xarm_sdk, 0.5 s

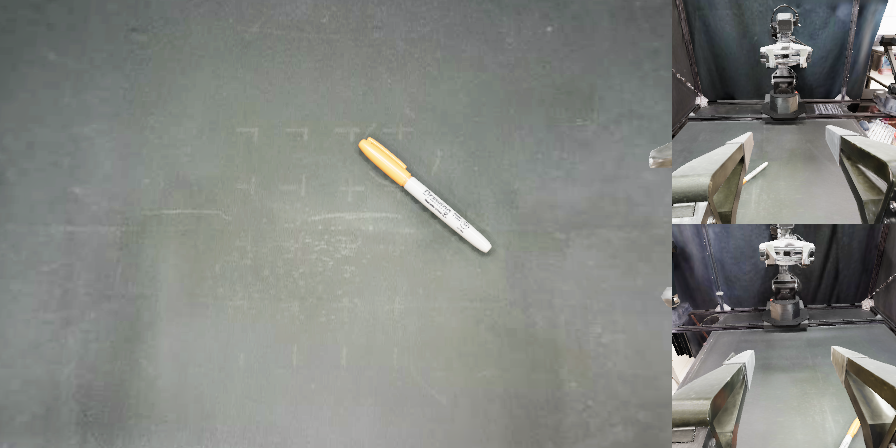R -4 -175 299, -2 100 0, 100 2 0, 62. L 9 186 316, 2 -100 3, -100 -2 4, 62. Camera -126 -11 708, 28 0 -96, 2 -100 1
right.set_servo_cartesian([-4.4, -174.8, 299.1, 173.3, -89.7, 97.6])
right.set_gripper_position(850)
left.set_servo_cartesian([8.6, 185.9, 316.2, 48.6, -87.1, 42.5])
left.set_gripper_position(850)

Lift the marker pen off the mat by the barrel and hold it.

right.set_servo_cartesian([4.6, -168.7, 279.3, 198.3, -86.8, 69.2])
left.set_servo_cartesian([20.7, 170.6, 295.8, 128.7, -88.0, -39.5])
